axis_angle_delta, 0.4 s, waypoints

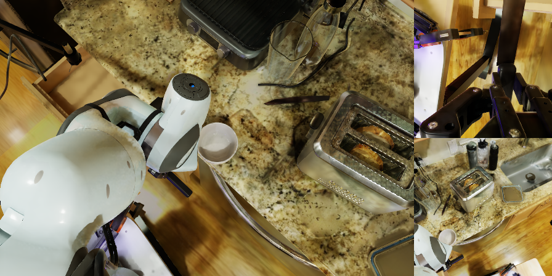R 275 165 64, -32 -6 -94, 92 21 -33, 21. Camera 238 -47 1018, 17 22 -96, 79 -61 0

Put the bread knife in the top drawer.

position: -2.1 17.0 -8.7; rotation: 0.21 -0.94 0.27 14.7; gripper: 0.0
